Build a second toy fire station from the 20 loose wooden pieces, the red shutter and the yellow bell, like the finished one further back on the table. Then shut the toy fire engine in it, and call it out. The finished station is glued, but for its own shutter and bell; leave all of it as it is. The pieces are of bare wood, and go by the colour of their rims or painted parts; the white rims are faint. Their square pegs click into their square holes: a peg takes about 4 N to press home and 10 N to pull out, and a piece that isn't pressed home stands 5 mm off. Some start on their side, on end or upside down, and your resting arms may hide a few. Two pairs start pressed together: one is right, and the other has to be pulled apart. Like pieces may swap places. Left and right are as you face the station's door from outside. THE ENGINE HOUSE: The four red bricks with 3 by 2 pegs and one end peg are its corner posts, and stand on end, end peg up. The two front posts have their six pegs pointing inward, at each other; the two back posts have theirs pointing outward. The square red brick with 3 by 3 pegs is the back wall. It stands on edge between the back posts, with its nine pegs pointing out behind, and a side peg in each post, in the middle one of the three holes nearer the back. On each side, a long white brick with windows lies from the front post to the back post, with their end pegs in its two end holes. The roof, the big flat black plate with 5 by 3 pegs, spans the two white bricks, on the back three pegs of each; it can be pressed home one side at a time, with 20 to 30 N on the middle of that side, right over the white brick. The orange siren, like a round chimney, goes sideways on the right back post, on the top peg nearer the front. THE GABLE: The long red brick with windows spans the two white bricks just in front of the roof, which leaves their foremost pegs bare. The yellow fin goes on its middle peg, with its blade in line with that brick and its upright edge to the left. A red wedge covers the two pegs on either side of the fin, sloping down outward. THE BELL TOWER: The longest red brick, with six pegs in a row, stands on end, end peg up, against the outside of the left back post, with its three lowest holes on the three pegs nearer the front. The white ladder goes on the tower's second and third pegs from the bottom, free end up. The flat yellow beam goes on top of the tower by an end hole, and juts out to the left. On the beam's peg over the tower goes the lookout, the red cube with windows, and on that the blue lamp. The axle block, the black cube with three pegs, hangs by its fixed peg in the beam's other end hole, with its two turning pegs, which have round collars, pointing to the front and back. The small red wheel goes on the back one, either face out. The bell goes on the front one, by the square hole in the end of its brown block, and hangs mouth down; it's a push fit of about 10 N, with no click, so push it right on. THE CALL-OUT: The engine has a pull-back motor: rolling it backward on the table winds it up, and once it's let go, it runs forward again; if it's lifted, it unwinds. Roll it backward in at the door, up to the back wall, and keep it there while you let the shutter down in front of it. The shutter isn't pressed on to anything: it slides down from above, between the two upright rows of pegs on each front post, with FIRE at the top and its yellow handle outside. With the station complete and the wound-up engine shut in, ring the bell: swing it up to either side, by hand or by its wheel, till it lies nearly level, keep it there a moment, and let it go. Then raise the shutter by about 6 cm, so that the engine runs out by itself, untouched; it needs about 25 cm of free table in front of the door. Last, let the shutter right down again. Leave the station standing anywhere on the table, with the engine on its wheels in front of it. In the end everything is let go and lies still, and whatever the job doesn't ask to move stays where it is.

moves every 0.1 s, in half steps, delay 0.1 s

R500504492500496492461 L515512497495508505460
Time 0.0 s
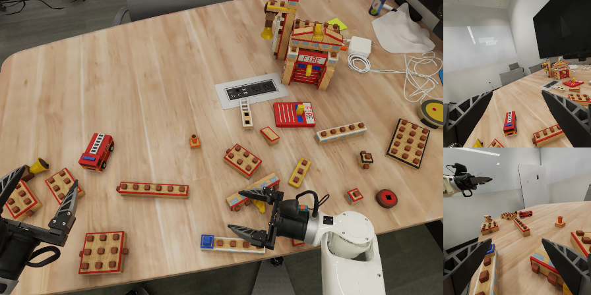C559 R507664304404511527529520594090e554643211 L421613304521503598594525479090e418630165

R502508484502492484460 L530524493489516510460
R502512474505488472474e559488485 L552546488480526516473
R502518466503484462493e580482482 L567560485473534520493
R501524453503478453500 L578568482469540526500
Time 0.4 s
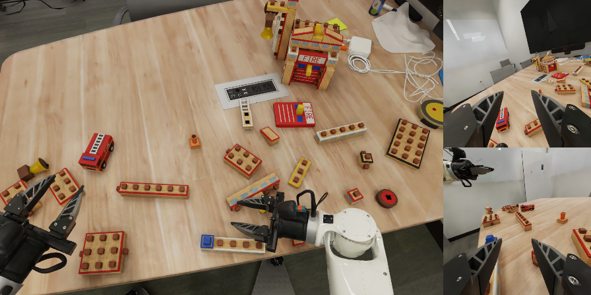C559 R508666301406526522526514595051e561642210 L429619302534515593588530463050e412627166

R499524451505476452500 L585572479468544529500
R501520453507478454500e576472502 L591576479466546531500
R500518457506480458500e582466509 L591576479466548531500
R501518461502482466500 L590572478466548529500
